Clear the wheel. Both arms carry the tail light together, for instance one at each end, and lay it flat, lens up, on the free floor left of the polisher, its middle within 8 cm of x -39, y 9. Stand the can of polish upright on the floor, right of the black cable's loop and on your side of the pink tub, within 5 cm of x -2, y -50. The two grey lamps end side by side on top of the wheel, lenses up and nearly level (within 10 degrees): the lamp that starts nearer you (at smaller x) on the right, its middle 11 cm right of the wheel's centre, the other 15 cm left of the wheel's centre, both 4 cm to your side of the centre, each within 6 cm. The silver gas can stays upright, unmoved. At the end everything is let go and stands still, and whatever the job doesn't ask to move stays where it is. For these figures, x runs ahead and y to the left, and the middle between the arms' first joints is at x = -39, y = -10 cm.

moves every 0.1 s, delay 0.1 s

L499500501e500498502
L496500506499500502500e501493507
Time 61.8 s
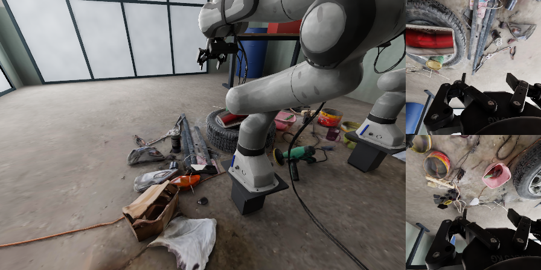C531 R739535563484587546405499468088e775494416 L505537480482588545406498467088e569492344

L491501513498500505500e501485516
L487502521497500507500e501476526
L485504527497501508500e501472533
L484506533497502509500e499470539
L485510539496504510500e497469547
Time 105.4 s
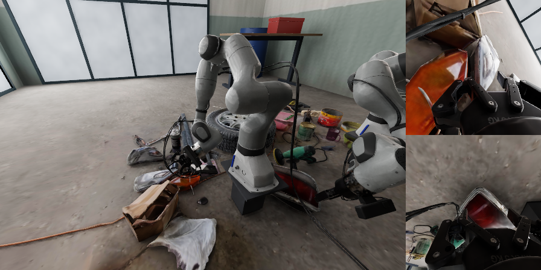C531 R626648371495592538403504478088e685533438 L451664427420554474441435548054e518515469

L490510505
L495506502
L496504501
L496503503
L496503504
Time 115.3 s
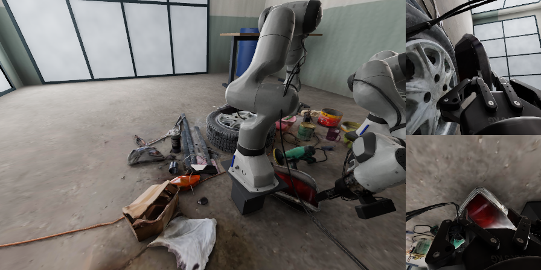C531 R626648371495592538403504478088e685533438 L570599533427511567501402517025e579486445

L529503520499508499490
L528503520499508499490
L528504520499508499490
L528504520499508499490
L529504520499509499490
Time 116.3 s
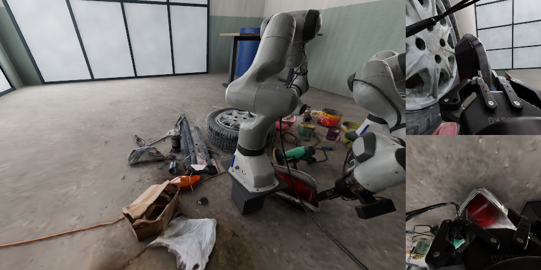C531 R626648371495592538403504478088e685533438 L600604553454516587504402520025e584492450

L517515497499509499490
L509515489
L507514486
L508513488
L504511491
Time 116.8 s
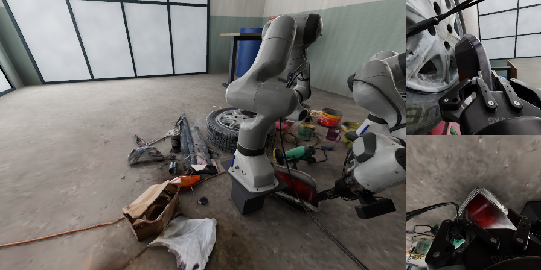C531 R626648371495592538403504478088e685533438 L608612549464518591505402521025e587495452

L503511493
L504514491
L505518489
L505520488
L505519490
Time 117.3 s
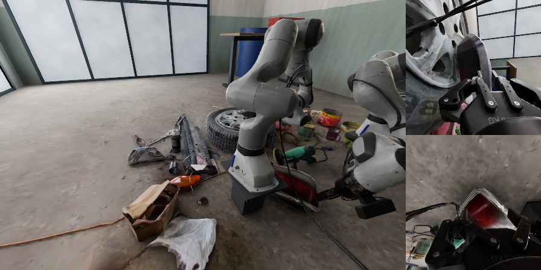C531 R626648371495592538403504478088e685533438 L610618546463516592506402519026e590499453

L504514493
L503514494
L503513494
L503514493
L503514493
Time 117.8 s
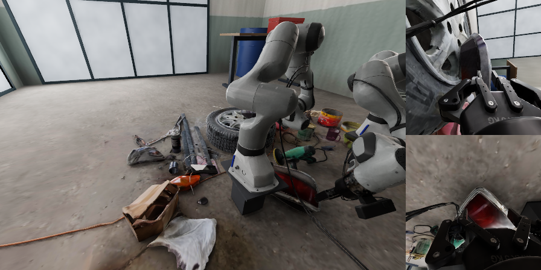C531 R626648371495592538403504478088e685533438 L611621543463515592507402519027e592502454

L503514493
L503515494
L503514494
L502511496
L501509497498500498490
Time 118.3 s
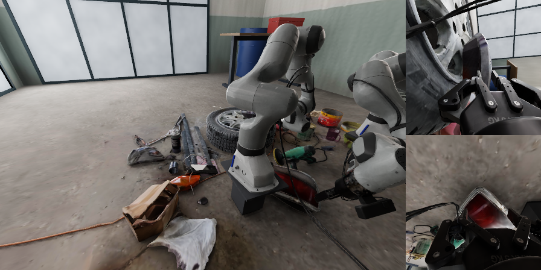C531 R626648371495592538403504478088e685533438 L611624542463515592507402519028e594504454

L501508497497500498490
L501508497497500498490
L501508497497500498490
L501509497
L501509497
L501509497
L502508496498500498524
L502508496498500498524
L503508493498500499524
L504507491498500499523
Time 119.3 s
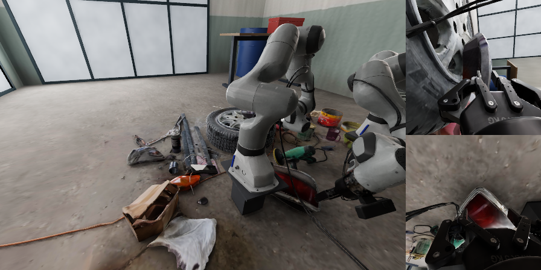C531 R626648371495592538403504478088e685533438 L612625541463516592506402520034e594504454

L504498487498499499514
L507496482496499498506
L509489476493500496500
L509486475490500495500
L506478480487500494500
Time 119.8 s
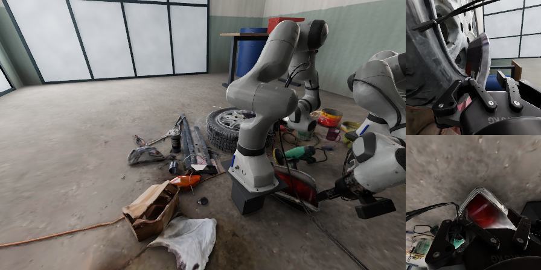C531 R626648371495592538403504478088e685533438 L616623533464524590502403526053e592498450

L503473486486499493500
L501468491485499492500
L501467493484500492500
L501465494485500492500
L500466495485500492500
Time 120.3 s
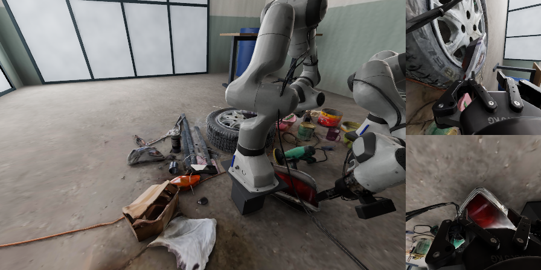C531 R626648371495592538403504478088e685533438 L618607527469550581489414549053e578480438

L501481495491500496500
L501496497497500499500
L501507497
L502503499
L501498502
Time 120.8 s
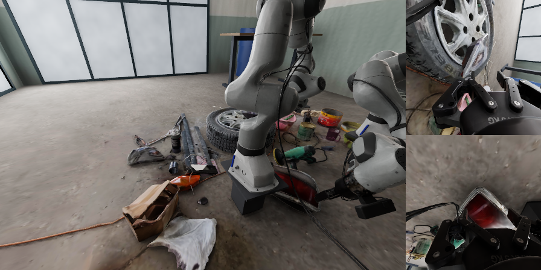C531 R626648371495592538403504478088e685533438 L618601526472559575484420557053e571475431

hold
hold
hold
hold
L486501498498497498488
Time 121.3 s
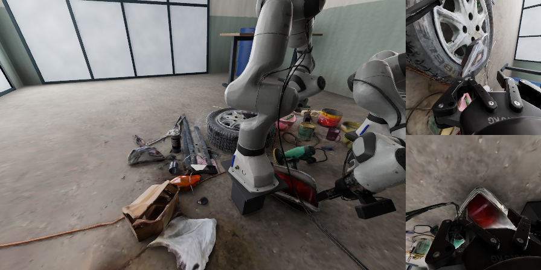C531 R626648371495592538403504478088e685533438 L618601526472559575484420557053e570474431

L471502497496493496488
L462501496495492496490
L465500497496493496500
L467502495497492496500
L466502496497492496500
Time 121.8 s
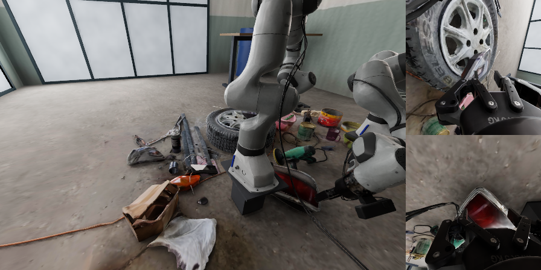C531 R626648371495592538403504478088e685533438 L603601525467566568472425559040e565472427

L466501496496493497500
L466501496496493497500
L466501496496492496500
L467501496497492496500
L467501496497493497500
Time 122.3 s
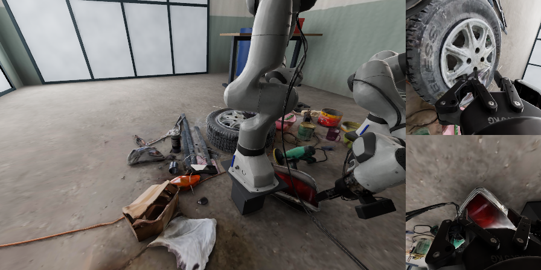C531 R626648371495592538403504478088e685533438 L585602523463572558458431559040e560470423

L466501496496493497500
L466501496496493496500
L466500497497493496500
L467501495497494497500
L468502496496494497500
